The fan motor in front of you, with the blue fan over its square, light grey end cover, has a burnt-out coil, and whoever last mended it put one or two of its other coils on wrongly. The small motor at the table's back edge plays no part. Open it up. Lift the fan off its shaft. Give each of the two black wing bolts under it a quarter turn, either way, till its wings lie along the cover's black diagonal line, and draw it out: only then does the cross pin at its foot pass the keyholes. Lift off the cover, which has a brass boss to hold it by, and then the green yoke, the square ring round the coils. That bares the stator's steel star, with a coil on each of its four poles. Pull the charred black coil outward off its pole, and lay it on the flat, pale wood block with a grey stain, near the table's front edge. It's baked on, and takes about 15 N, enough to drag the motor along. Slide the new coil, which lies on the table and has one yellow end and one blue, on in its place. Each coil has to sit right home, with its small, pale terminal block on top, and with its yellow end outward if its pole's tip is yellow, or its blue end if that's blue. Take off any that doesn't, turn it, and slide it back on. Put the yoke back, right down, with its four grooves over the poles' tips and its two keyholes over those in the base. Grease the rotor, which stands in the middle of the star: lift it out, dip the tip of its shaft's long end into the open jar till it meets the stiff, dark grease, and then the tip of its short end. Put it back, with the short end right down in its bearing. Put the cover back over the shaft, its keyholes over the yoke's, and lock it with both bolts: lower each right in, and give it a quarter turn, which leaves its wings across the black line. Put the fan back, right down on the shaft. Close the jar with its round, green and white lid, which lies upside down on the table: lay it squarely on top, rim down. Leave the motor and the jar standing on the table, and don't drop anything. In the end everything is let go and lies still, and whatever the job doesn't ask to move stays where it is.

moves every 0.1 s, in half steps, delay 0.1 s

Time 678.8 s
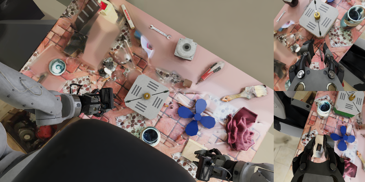C581 R551743228427563526529494595026e601632177 L481747279577561519515511402026e387650297

R469532451506518531500 L454532491495480475500
R481526465501512518500 L470522491499488485500
R486528474501508513500 L476520493498490488500
R487526484505510518500 L479514495498490483500
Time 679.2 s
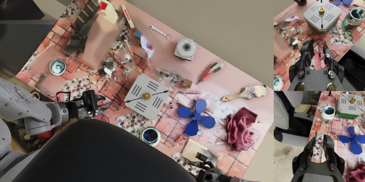C581 R547747222421549536539495592026e600641174 L474751278583548527527506404026e385657292

R487532477501508515500 L474520494499490487500
R488528479500506512500 L481516494499492489500
R491522487501504511500 L485514494498492492500
R492518490500502509500 L487510498500494491500
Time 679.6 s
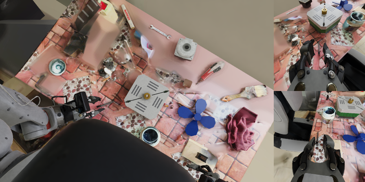C581 R545752219418540541544498590026e599648176 L470754277586541532534503406026e385662288

R493516492501502506500 L488510495500494491500
R494514494501504506500 L487510498499494494500
R493516492502504508500 L488508495499496494500
R493516492501504506500 L489508497499496494500
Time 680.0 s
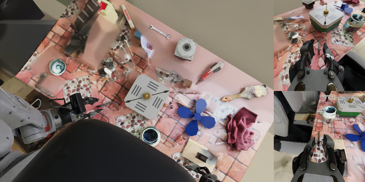C581 R544755218417535544547499588026e597653178 L468755277587535535537500407026e385665286

R494510494 L492508498
R496502497 L497504499
hold
hold
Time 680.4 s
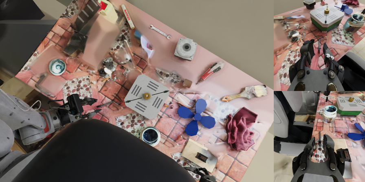C581 R544756217417534545547500588026e596657179 L467756277587534536538499408026e386667284

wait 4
R503518501 L500516500
R504534500500498500500 L499534498
R502540499 L499538498
R497536499 L497534499
R497522499500500500474 L498518501500502500474
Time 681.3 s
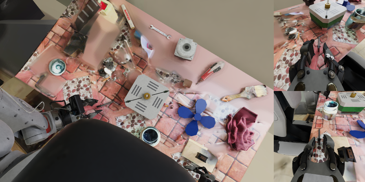C581 R544763217417534544547500588026e594661181 L467762276587534536538499408026e388670283

R499508498500500500474 L498506501500502500474
R500500500500500500486 L500500500502500499486
R501500502500500500495 L501500502503500501494
R501500502500500500495 L500500500500500500494
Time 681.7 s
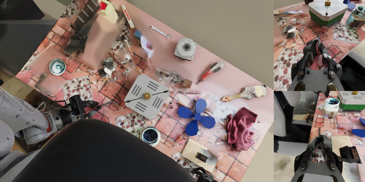C581 R544764217417534544547500588006e593663181 L467763276587534535538499407007e388671283

R501500502500500500495 L498500501500500500494
hold
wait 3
R500480500 L500480500
R500460500 L500460500
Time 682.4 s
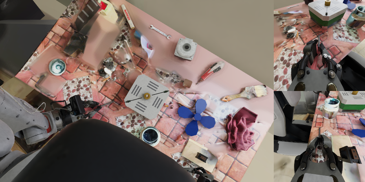C581 R544762218417534544547500588006e594661181 L467762276587534536538500408007e387670283

R504450498 L503450501
R505450497 L503448501
R504470500 L501468502
R504490500e502492483 L500488500
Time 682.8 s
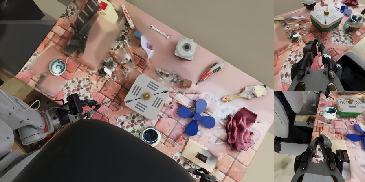C581 R544754218417534544547500588006e597654177 L467753277587534536538499408007e384665285

Re499500487
hold
hold
hold
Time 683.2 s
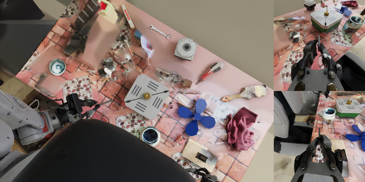C581 R544754217417534544547500588006e598652175 L467753277587534535538499407007e384664285

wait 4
R496488514500494491495
R492476527498490480495
R492456548499490473495
R491450555499488469495
R490444560501486468495
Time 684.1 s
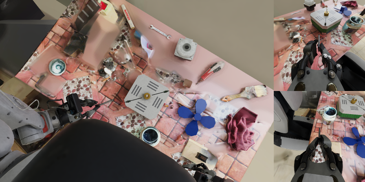C581 R542749224422551535539495592006e600643173 L467753277587534535538499407007e384664285

R488444561501486468495
R487446560501484468495
R486446558501484468495
R484452561501484468495e502468524
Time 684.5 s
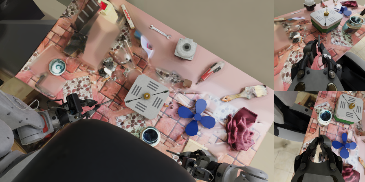C581 R540740234434570526527490596006e601633174 L467753277587534535538499407007e384664285

R483458564500484466495e501474543
R481468565500482466495
R477474565499480469495
R477486567498482467495
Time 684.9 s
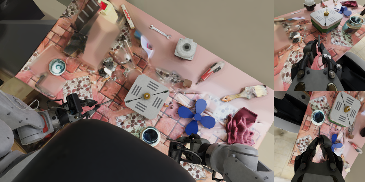C581 R537734246451585518514487598006e599627186 L467753277587534535538499407007e384664285

R478492569499482464495
R477498570498480467495
R476500573498480467495
R478504572497482465495
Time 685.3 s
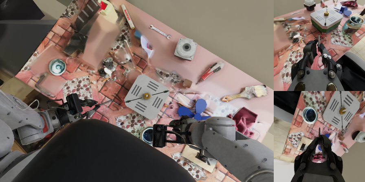C581 R534734260472595511500488599006e592623208 L467753277587534535538499407007e384664285

R475504571497482465495e435502602
R475508571497482465495e428508594
R473508567497484470495
R480506543499488482495
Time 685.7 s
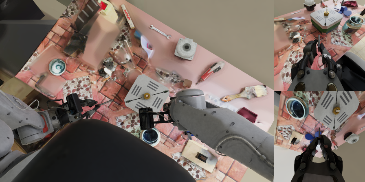C581 R531735273495600506486494599006e580623226 L467753277587534535538499407007e384664285

R485504535500490484495
R491506534498492480495
R485506535499492482495
R487506530499492485495
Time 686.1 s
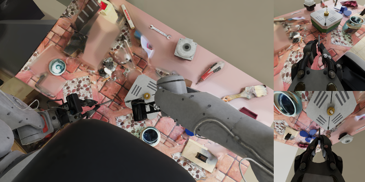C581 R529736280507600505480496598006e570623234 L467753277587534535538499407007e384664285

R491504516498496492495
R493502515499496494495
R497502515501496493495
R495502516501496493495
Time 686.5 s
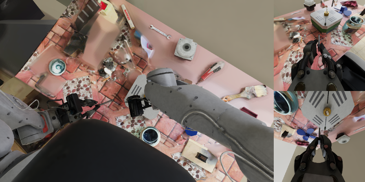C581 R528736284513599505477498597006e564624238 L467753277587534535538499407007e384664285

R494504515498496492495
R496504514498498492495
R496504514501498493495
R499502510500498496495
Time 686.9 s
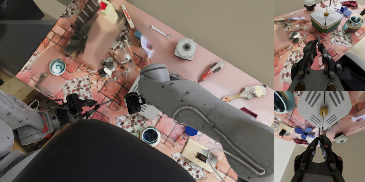C581 R527737287517598505475500597006e561625240 L467753277587534535538499407007e384664285

R499502503
hold
hold
hold
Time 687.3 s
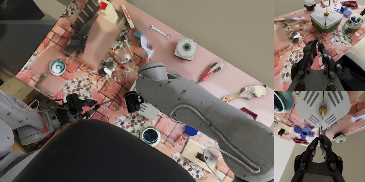C581 R527737287518598504474500597006e559626241 L467753277587534535538499407007e384664285

R505506509
R509510516501500497495
R507508512
R501510506
R501512506
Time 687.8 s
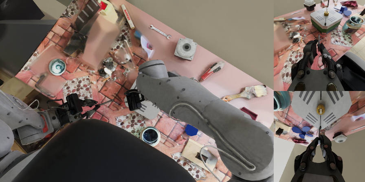C581 R528738289519598505474500597006e558627242 L467753277587534535538499407007e384664285

R503514505
R501514502
R498516501
R498514501
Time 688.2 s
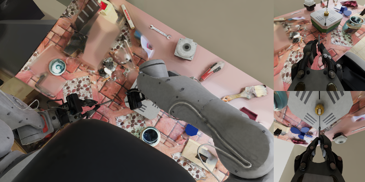C581 R529741290519598505474500597006e558629242 L467753277587534535538499407007e384664285

R500508500
hold
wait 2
R500508500
R500514500
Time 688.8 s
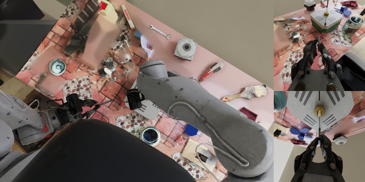C581 R529743290519598505474500597006e557630242 L467753277587534535538499407007e384664285

R499514498
R498512501
R498514501
R500516500
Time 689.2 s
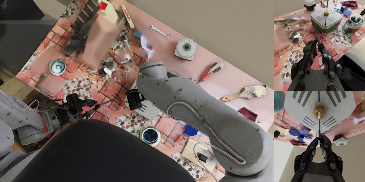C581 R528745290519598505474500597006e557632243 L467753277587534535538499407007e384664285

R499510498
hold
hold
hold
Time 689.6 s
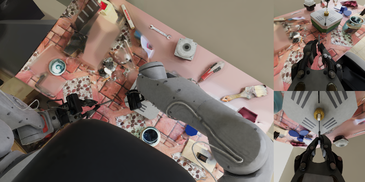C581 R528747290519598505474500597006e556634243 L467753277587534535538499407007e384664285

R500508500
R500518500
R500522500
R500520500
R500516500
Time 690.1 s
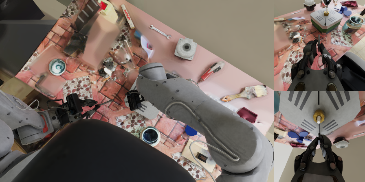C581 R528750290519598505474500597006e555636243 L467753277587534535538499407007e384664285

R500510500
R500510500
R500514500
R500516500
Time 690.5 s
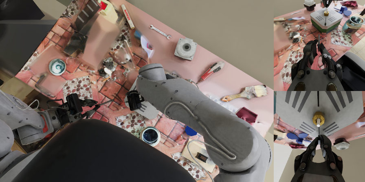C581 R528753290519598505474500597006e555638243 L467753277587534535538499407007e384664285

R500510500
R500502500
R501502497
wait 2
R501502497500490500495
R501502497500478500495
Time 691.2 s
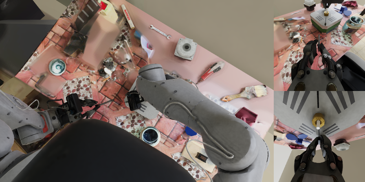C581 R528753290520598506471500596006e555638243 L467753277587534535538499407007e384664285

R502502495498470501495
R502502495498466501495
R502502495500464500495
R502502495501464502495
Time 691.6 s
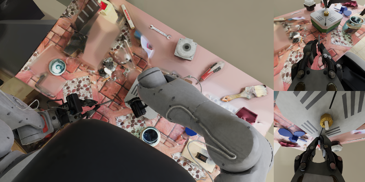C581 R528753290518598510448501585006e556636243 L467753277587534535538499407007e384664285

R502502495501466502495
R504502495500466500495
R504502495498464501495
R504502495498464501495
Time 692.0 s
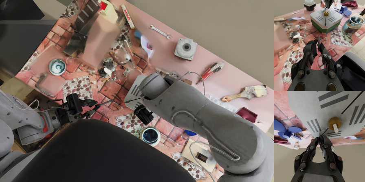C581 R529753289514598514427501568006e557632242 L467753277587534535538499407007e384664285

R504502495500466500495
R504502495502464499495
R504502495500464500495
R504502495499464498495
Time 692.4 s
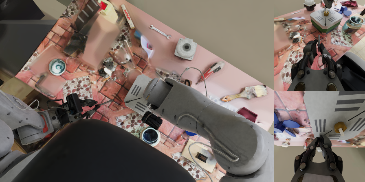C581 R529753289509598518412500547006e556628243 L467753277587534535538499407007e384664285

R505502497499464498495
R504502495500462500495
R505502497500462500495e507492496
R505502497499464498495e509496495
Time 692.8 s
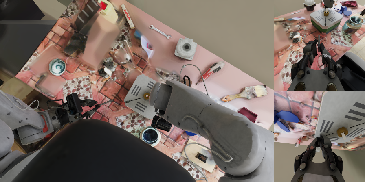C581 R530753289505598520402501520006e555625243 L467753277587534535538499407007e384664285

R505502497500466500495
R505502497500464500495
R505502497500464500495
R505502497500464500495
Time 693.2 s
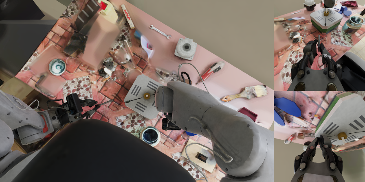C581 R530753289499598520400500494006e556623242 L467753277587534535538499407007e384664285

R505502497500468500495e510500497
R505502497499472498495e511504496
R504502498500486500495
hold
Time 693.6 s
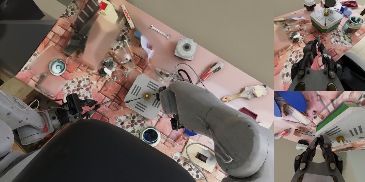C581 R531753288496598520403501475006e556623242 L467753277587534535538499407007e384664286

hold
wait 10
L507490501495502512494
L513478502492502523494
L520460507491502525494
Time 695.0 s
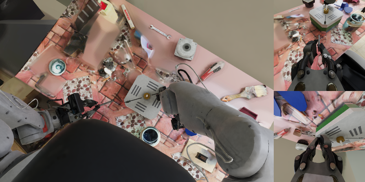C581 R531753288495598520403501474006e556623242 L468752276584543533537500407007e383659288

L523458508490502531494
L525454509490502531494
Re515510494 L527452508489502529494
Re517510493 L525452509490502531494
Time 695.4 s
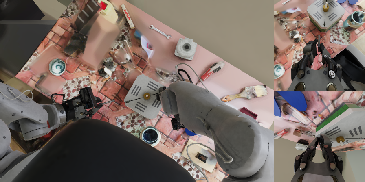C581 R531753288495598520404501474006e557623242 L471745277570566527535500406007e381648292

L528452510491502530494
R501502497498502501515 L530452509491504530494
R501502497497502499515 L530454509490504531494e514488517
R500502500500500500511 L536458512490502528494e531500524
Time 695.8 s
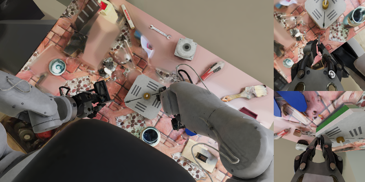C581 R531754288495598519403500475017e558624241 L474738278550584520534502406007e383643296

R500498504 L540464510490502528494
R502472499 L545476512491504530494
R507446496497500499500 L551482513490506528494
R532454487495498498525 L545492516493504524494
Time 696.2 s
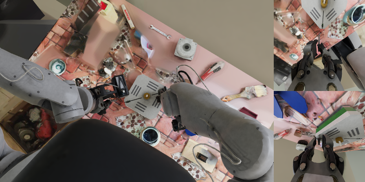C581 R532750286496598518403500474019e560621240 L481734279529595510531501405007e395644303

R552476474495494498525e531472478 L541496516494502522494
R563492461491494496515e533482477 L535500513494502522494
R563498461491494496500 L535502515495502521494e567516514
R561500462491494496500 L534504511494502522494e567518509
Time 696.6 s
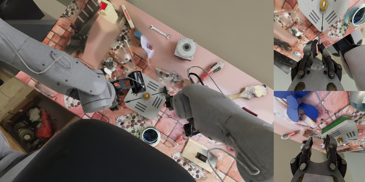C581 R542747280496599512405500469043e564616237 L487734281512599505530501404007e411645309

R564500458489494497500 L533506507493502520494
R559512466492494498500 L532506508493502520494
R549522473494494497500 L528504510493500517494
R538524477494496497500 L525504509496500514494
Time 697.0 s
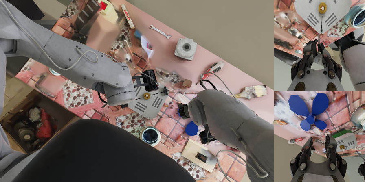C581 R553750272498600505407500464043e567616235 L492735282497600499528500404007e423647310

R529520482495498498500 L520504507498500513494
R523516487495498498500 L515504506499500510494e543480504
R519514489 L514504504498502508494e541476505
R514510492497498499500 L511504508499502510494
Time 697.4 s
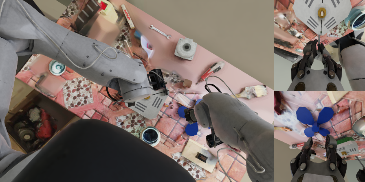C581 R558754268499600502408500462043e568618235 L495736283490599497528500404007e432646311

R512508493 L511502508498500508494
R511508496499498498500 L512502505497500506494
R511508496 L511502503498500508494e534480500
R510508497497498499500 L511502503498500508494e538474499
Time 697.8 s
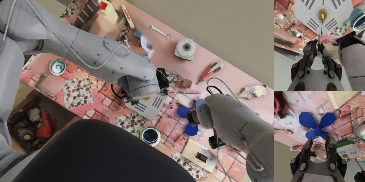C581 R560756267499600500408500461043e569620235 L497736283483598494528499404007e438644310

R510506497 L509502509
R506504499 L506502506
hold
hold
